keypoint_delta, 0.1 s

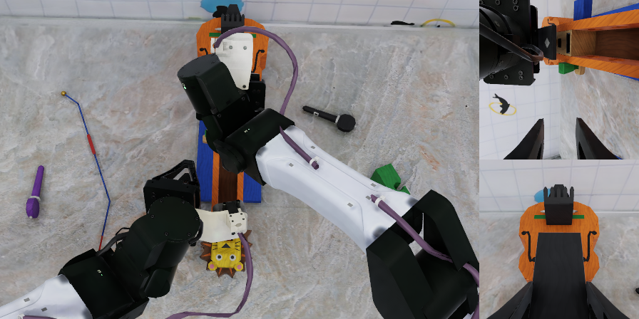R 2 680 508, 2 49 87, 100 0 -2, 37. L -59 664 327, 18 37 91, 0 93 -37, 23. Camera 841, 2 88 47, 100 -2 0

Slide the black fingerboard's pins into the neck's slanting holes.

R500504501538501498463501500 L500500500500495502500504498
